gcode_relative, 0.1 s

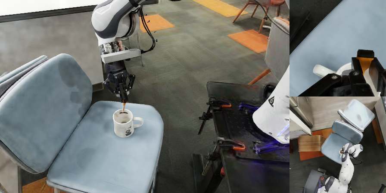R 575 -34 216, -31 51 -81, 87 50 -1, 17. Camera 467 521 750, 3 -74 -68, -100 -9 4

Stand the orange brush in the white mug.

G91 G1 X0.2 Y-1.3 Z-10.9 A0.0 B0.0 C0.0 S0.0
